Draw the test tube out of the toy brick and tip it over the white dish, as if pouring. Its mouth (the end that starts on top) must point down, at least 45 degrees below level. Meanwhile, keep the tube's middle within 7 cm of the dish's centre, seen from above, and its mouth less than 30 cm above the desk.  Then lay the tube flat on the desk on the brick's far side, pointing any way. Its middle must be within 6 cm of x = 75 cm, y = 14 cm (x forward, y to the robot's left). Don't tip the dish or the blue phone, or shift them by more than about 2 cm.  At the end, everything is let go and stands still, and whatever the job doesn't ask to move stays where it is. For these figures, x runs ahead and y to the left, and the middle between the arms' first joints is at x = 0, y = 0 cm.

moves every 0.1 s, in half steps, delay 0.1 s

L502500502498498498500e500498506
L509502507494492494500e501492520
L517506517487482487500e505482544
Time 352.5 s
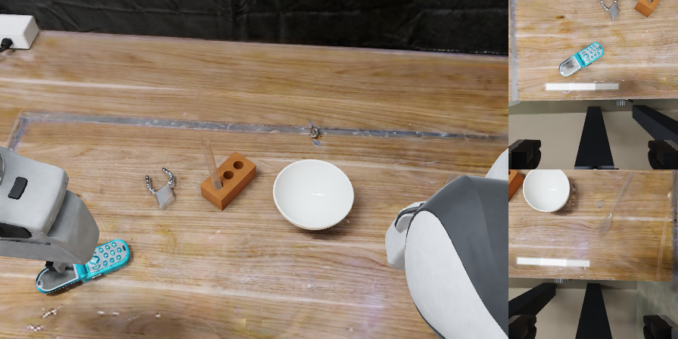C555 R557622300500600500600500493078e549539184 L435626307499600497599501488078e423538196

L530510528479470479500e507472576
L541516543468460470500e511462612
L550522559460452465500e513458645
L557530576451444461500e515460677
L562538594443438458500e517470705
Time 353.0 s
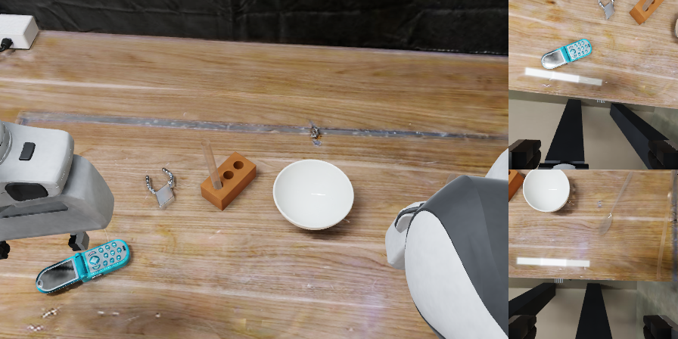C555 R557622300500600500600500493078e549539184 L442627312516598488599485508078e424535207

L567548612439432454500e517484725
L570558628435430452500e516504741
L569568642431428450500e512526750
L566578652429430451500e508550750
L560586658429432449500e504574746
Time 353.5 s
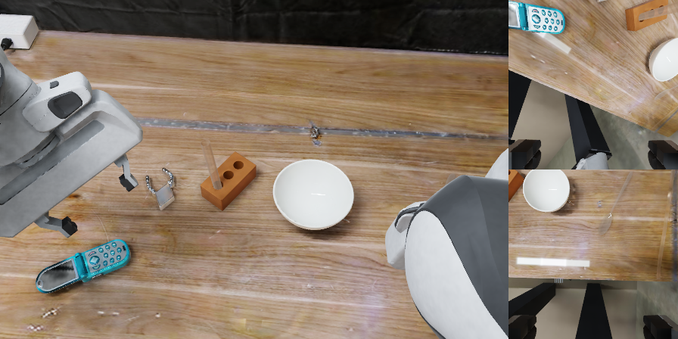C555 R557622300500600500600500493078e549539184 L455634330553580473577468556078e426533239

L555596663431434450500e501596732
L545602661435438452500e498614717
L536606654439444454500e495626695
L525606643445448455500e491632671
L516602629451454457500e489632647
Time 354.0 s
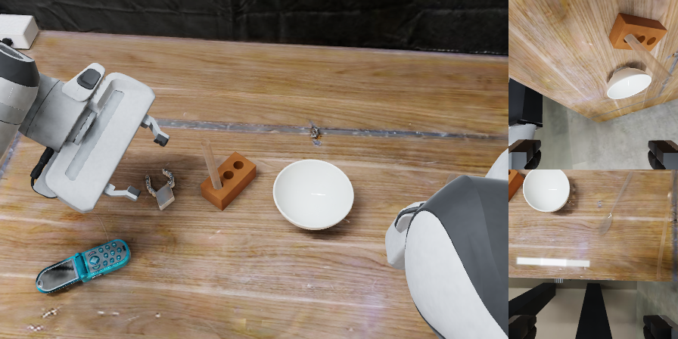C555 R557622300500600500600500493078e549539184 L464650356584549477536479591078e427547275

L509594614457460463500e490626621
L504582594464468466500e490614597
L501566574472476474500e491596575
L499544554479484479500e493572551
L500524536487492487500e494546532
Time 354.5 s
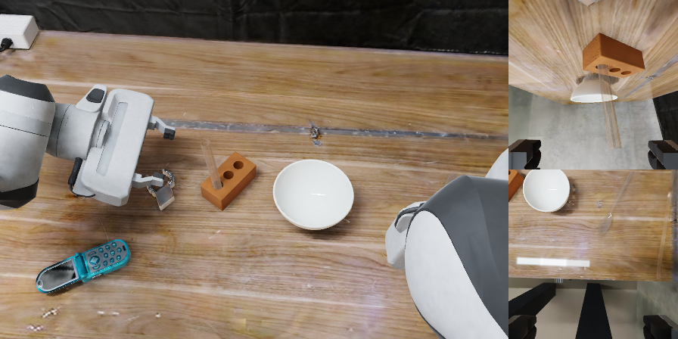C555 R557622300500600500600500493078e549539184 L466666372596527490511496599078e426565293

L500508524491496491500
L499500516493498492500
L501498512496498494500
L501500510496498494500
L501502508496498494500
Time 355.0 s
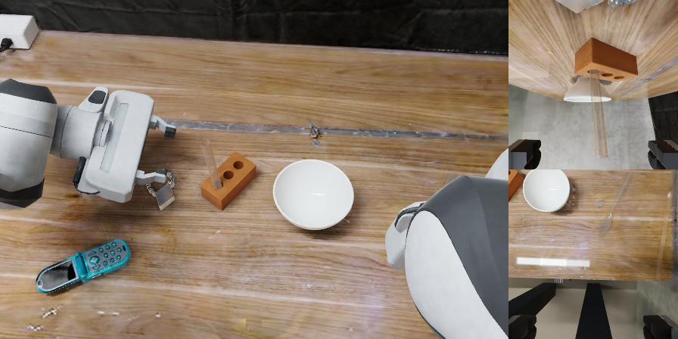C555 R557622300500600500600500493078e549539184 L466668375597525491509498600078e425569296

L498502506496498494500
L498504504
L498502502
hold
hold
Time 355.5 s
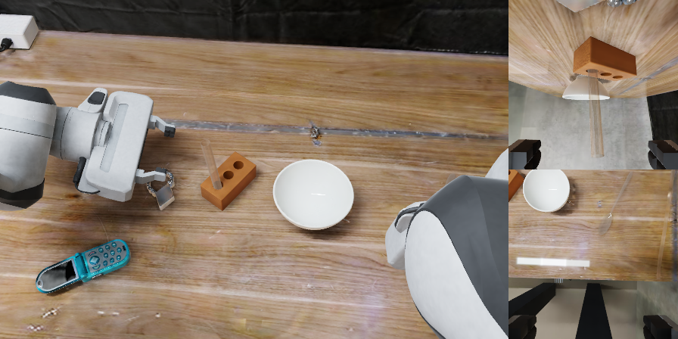C555 R557622300500600500600500493078e549539184 L465668376597522492508500600078e425570297

hold
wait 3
L518504497498500502495
L534508496494500502495
L558514494490498503494
L576522493490498505495
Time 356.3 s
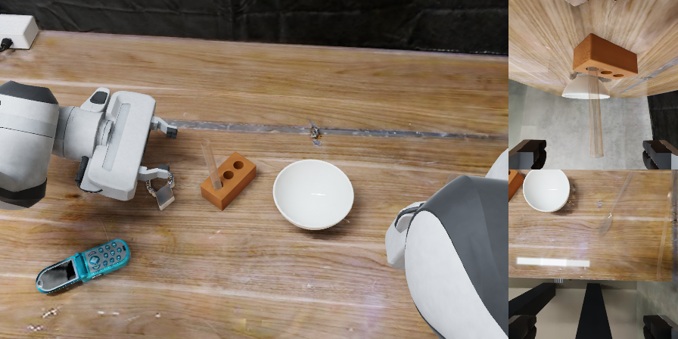C555 R557622300500600500600500493078e549539184 L467668376597521491509502600069e425571297

L580530493492498507493
L576532493494496506500
L558528494496496506493
L542524497498496506493
L524520498500496506493
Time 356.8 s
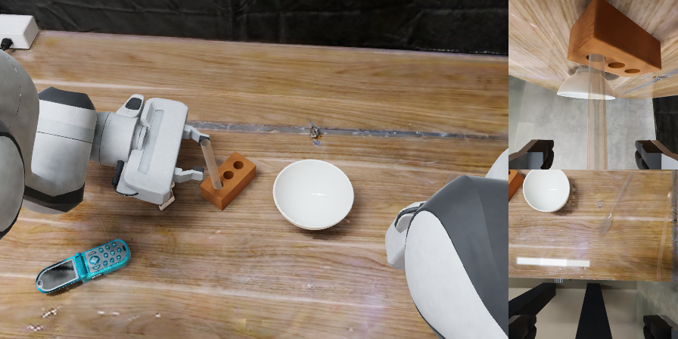C555 R557622300500600500600500493078e549539184 L481670375597520490509506599054e430572298

L514516499501496508496
L508514501503496508493
L506512502503496508494
L506512500502496506493
L506512500502498506493
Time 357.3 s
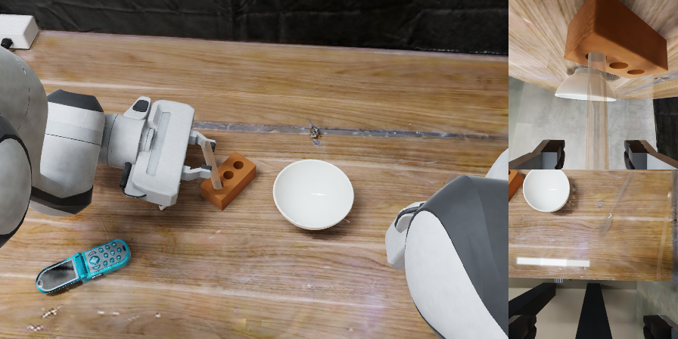C555 R557622300500600500600500493078e549539184 L483671374598520490509507599036e431572298

L504512500502498506493
L504510498502498506493
L502508498500498504493
L502504496500498502493
L500500496500500500493
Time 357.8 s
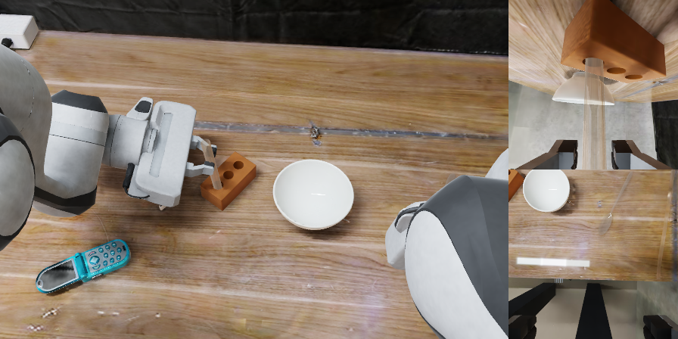C555 R557622300500600500600500493078e549539184 L484673375597522491508507599019e432572298

L498498496500500500494
L498498496502500500495
L498498496502500500495
L498494496502500500506
L498490496
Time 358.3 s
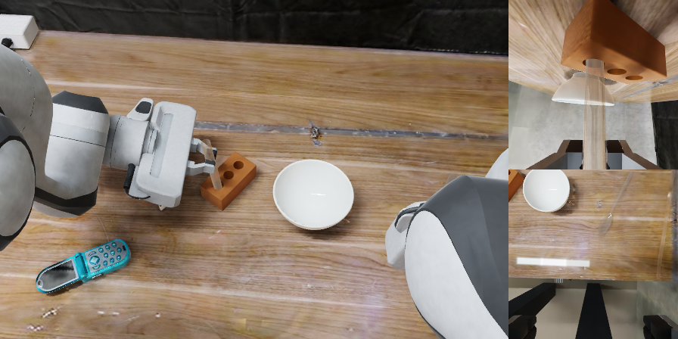C555 R557622300500600500600500493078e549539184 L484673375597522491507507600014e432572298

L498482496
L498474496
L496466496
L496460494
L496456494
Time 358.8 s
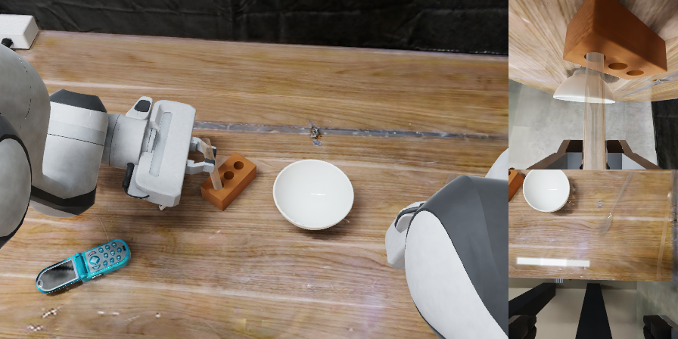C555 R557622300500600500600500493078e549539184 L484671374597522491507506600014e432571297

L493454492
L494450494
L494448496
L492444497
L492444499
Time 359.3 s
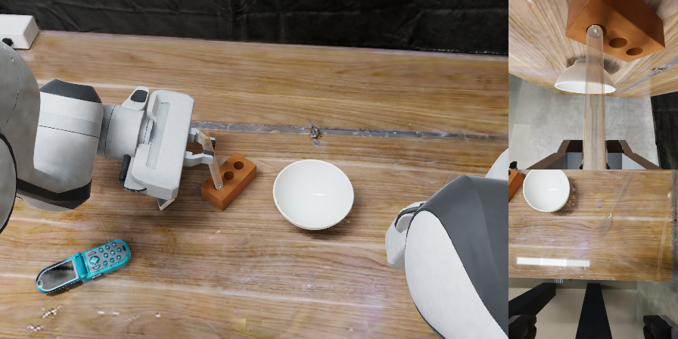C555 R557622300500600500600500493078e549539184 L484664374597522492507504600014e432566294

L492446497
L490450497
L490460495
L490470495494502502500
L492480495494504502500
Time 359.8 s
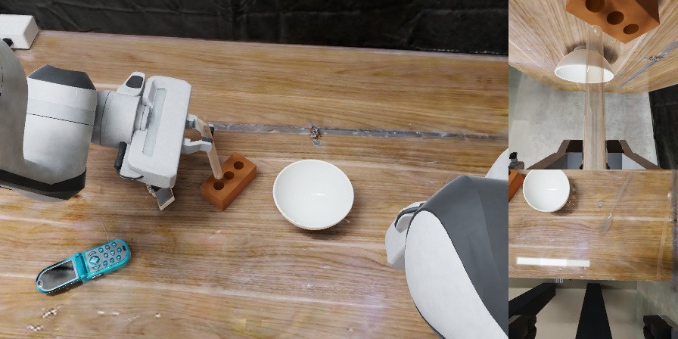C555 R557622300500600500600500493078e549539184 L484656374597522493506504600014e431562291

L492486495494504502500
L492490495496504502500
L492492495
L492490495
L494490494
L496492494
